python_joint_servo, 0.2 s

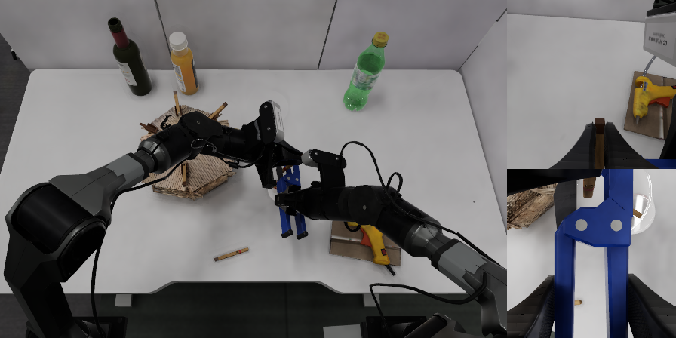R joints 32 84 -43 34 28 6, 257 -84 139, 31 50 -81, 7 -86 -51, 47. L joints -33 112 -79 -75 42 100, 331 -90 185, 7 -85 -52, -99 -10 2, 6. Camera -5 -8 859, 42 0 -91, 1 -100 0
right.servo_j([0.550, 1.464, -0.757, 0.594, 0.496, 0.098])
right.gripper.move(0.047)
left.servo_j([-0.582, 1.953, -1.378, -1.301, 0.741, 1.751])
left.gripper.move(0.006)

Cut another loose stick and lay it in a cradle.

right.gripper.move(0.046)
left.servo_j([-0.582, 1.950, -1.368, -1.304, 0.738, 1.760])
left.gripper.move(0.000)
